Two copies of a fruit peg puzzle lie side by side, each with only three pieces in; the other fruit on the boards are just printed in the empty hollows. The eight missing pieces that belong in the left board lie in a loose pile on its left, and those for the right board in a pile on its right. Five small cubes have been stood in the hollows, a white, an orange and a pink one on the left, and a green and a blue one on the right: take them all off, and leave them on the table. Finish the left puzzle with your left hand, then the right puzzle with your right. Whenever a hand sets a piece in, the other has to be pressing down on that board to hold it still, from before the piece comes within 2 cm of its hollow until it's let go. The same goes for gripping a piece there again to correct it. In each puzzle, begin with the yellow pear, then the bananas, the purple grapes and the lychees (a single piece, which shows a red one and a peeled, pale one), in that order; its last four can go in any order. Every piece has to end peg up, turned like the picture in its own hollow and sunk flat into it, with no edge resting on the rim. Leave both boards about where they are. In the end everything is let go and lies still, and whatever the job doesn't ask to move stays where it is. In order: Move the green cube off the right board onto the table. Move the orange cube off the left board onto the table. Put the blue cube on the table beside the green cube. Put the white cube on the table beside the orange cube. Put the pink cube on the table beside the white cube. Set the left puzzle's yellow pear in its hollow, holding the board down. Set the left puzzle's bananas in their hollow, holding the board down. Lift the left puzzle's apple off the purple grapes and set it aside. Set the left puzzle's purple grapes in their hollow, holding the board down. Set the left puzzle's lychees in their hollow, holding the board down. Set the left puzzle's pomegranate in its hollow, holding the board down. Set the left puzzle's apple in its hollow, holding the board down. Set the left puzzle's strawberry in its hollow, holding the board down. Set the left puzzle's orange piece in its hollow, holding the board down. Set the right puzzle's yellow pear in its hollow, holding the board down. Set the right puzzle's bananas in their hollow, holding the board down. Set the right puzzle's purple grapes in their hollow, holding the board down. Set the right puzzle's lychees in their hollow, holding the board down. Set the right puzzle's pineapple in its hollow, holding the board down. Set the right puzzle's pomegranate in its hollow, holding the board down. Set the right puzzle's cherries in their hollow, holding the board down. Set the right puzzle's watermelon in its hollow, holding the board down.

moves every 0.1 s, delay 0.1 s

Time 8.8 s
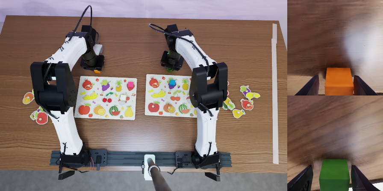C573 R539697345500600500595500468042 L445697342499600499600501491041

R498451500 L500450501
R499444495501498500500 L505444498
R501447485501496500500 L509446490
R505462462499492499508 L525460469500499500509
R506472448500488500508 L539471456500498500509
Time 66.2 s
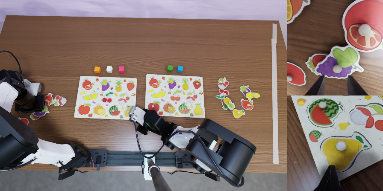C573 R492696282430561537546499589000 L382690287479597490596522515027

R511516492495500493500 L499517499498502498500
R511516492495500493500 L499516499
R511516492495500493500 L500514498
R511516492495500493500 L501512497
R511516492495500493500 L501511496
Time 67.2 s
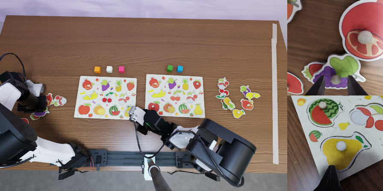C573 R492696282430561537546499589000 L382694287479597490597522513027

R511516492495500493500 L499502499
R511516492495500493500
R511516492495500493500
R511516492495500493500
R511516492495500493500
R511516492495500493500 L500500500500500500479
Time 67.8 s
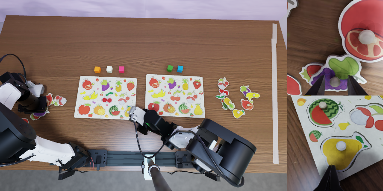C573 R492696282430561537546499589000 L382695287480597489597521513027

R511516492495500493500 L500500500500500500479
R511516492495500493500 L500500500500500500490
R511516492495500493500
R511516492495500493500
R511516492495500493500
R511516492495500493500 L501499500
R511516492495500493500 L501498499
R511516492495500493500 L503494497
R511516492495500493500 L505490496
R511516492495500493500 L506476495
R511516492495500493500 L507462493
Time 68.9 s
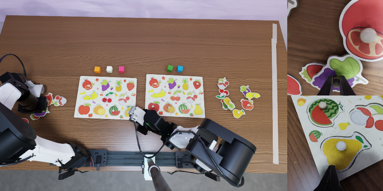C573 R492696282430561537546499589000 L382695287480597488597521513011

R511516492495500493500 L511461497501498500500
R511516492495500493500 L513466503502497500500
R511516492495500493500 L532479514504492498500
R511516492495500493500 L551488523505487497500
R511516492495500493500 L571491534507481496500
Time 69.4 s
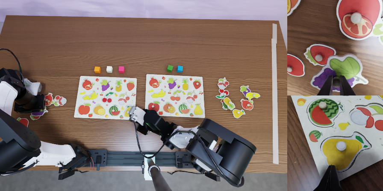C573 R492696282430561537546499589000 L387686287481597488597521515011

R511516492495500493500 L581492539509476495500
R511516492495500493500 L587492539510471494500
R511516492495500493500 L587492540510467493500
R511516492495500493500 L586492542509464492500
R511516492495500493500 L586495542508462491500
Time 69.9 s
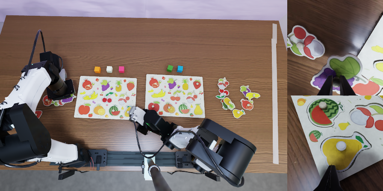C573 R492696282430561537546499589000 L419685304488599495593513535011

R511516492495500493500 L584498539506461491500
R511516492495500493500 L582500536505460491500
R511516492495500493500 L565507529504464492500
R511516492495500493500 L550514521502469494500
R511516492495500493500 L529520511501478496500
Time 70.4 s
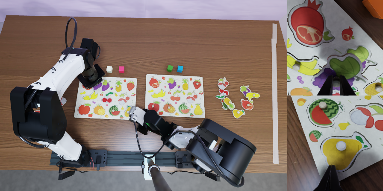C573 R492696282430561537546499589000 L450687319498600500575502567011

R511516492495500493500 L516523508501485497500
R511516492495500493500 L509516507502491498500
R511516492495500493500 L506513503502495499500
R511516492495500493500 L505508500501497499500
R511516492495500493500 L505505498
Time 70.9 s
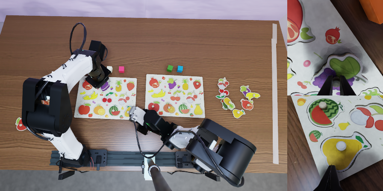C573 R492696282430561537546499589000 L454693322500600502563499577011

R511516492495500493500 L505503498
R511516492495500493500 L505502497
R511516492495500493500 L504502496
R511516492495500493500 L504502496
R511516492495500493500 L503501496
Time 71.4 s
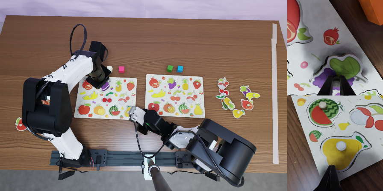C573 R492696282430561537546499589000 L455694322500600503562498578011

R511516492495500493500 L502501498
R511516492495500493500
R511516492495500493500
R511516492495500493500
R511516492495500493500 L500502499499500500500
R511516492495500493500 L500504498498500501500
R511516492495500493500 L499506497
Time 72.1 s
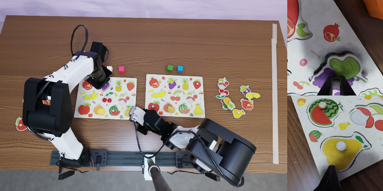C573 R492696282430561537546499589000 L456695322501600502562498578011

R511516492495500493500 L499505497497500501500
R511516492495500493500 L499503498
R511516492495500493500
R511516492495500493500
R511516492495500493500
R511516492495500493500
R511516492495500493500
R511516492495500493500
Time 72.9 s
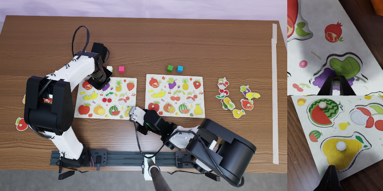C573 R492696282430561537546499589000 L456696321500600500562500578011

R511516492495500493500
R511516492495500493500
R511516492495500493500
R511516492495500493500 L499500499500500500514
R511516492495500493500 L499500500500500500514
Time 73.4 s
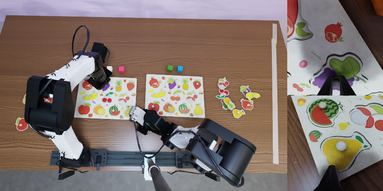C573 R492696282430561537546499589000 L456696321500600499562501578012

R511516492495500493500 L499500500500500500510
R511516492495500493500 L500498501
R511516492495500493500 L500497502
R511516492495500493500 L500497502
R511516492495500493500 L500492502
R511516492495500493500 L500486502
R511516492495500493500 L497471501
R511516492495500493500 L494455502503499500500
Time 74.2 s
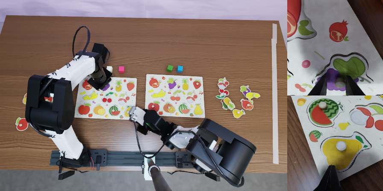C573 R492696282430561537546499589000 L455696319499600496562504578023

R511516492495500493500 L478455498504494500507
R511516492495500493500 L463462492504490500507
R511516492495500493500 L439478480502483500500
R511516492495500493500 L425491471500479501500
R511516492495500493500 L418496466499476501500
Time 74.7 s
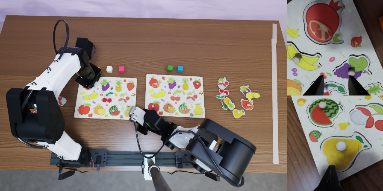C573 R492696282430561537546499589000 L443685317500600499551500586030

R511516492495500493500 L418495470501476501500
R511516492495500493500 L420494473503476502500
R511516492495500493500 L422494474503477502500
R510516492495500493500 L436499479503482503500
R510516492495500493500 L449504485503486503500
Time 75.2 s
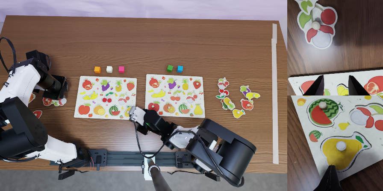C573 R492696282430561537546499589000 L407686303502600497510502599030

R511516492495500493500 L469510494503494503500
R511516493495500493500 L483516499502498502500
R511516492495500493500 L492517500
R511516492495500493500 L494514501
R510516492495500493500 L494507502
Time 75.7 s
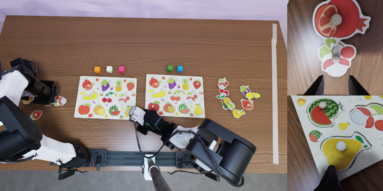C573 R492696282430561537546499589000 L401689300501600498504502600030

R511516492495500493500 L493503502
R511516492495500493500 L494503501
R511516493495500493500 L495503500
R511516492495500493500 L495503500
R511516492495500493500 L496503499
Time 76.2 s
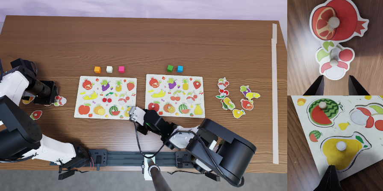C573 R492696282430561537546499589000 L400690301500600500504500600030

R510516492495500493500 L497502499
R511516492495500493500
R511516492495500493500
R511516492495500493500
R511516492495500493500
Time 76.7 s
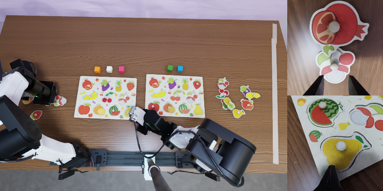C573 R492696282430561537546499589000 L399691301500600500504500600030

R511516492495500493500 L500504498500495500500
R511516492495500493500 L500508496500490499500
R511516492495500493500 L500512497500489499500
R511516492495500493500 L500513499500491499500
R511516492495500493500 L500511502501494500500
R511516492495500493500 L500510504501495500500
